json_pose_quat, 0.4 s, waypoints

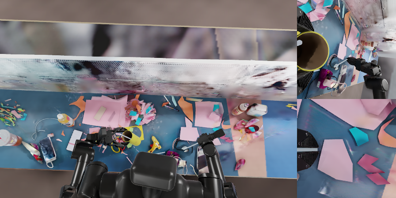R 327 -395 15, 17 -29 -94, -88 -48 -1, 6. L 265 168 190, 21 -90 -38, -95 -28 14, 73. Camera 73 27 1489, 34 2 -94, 9 -100 1
{"right": {"position": [0.327, -0.395, 0.015], "rotation": [0.084, 0.846, -0.504, 0.151], "gripper": 0.006}, "left": {"position": [0.265, 0.168, 0.190], "rotation": [0.379, 0.688, -0.465, 0.409], "gripper": 0.073}}

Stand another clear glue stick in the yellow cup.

{"right": {"position": [0.326, -0.395, 0.021], "gripper": 0.000}, "left": {"position": [0.265, 0.168, 0.191], "rotation": [0.379, 0.688, -0.464, 0.409], "gripper": 0.070}}
